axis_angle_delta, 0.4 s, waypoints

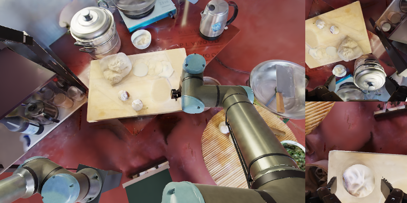R 515 -88 66, 0 6 -100, -36 93 6, 80. L 410 390 540, 47 1 -88, 0 100 2, 87. Camera 181 -90 852, 34 19 -92, 22 -97 -12

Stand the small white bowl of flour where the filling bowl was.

right position: 0.1 -0.2 1.8; gripper: 8.7
left position: 0.0 0.0 0.0; gripper: 8.7
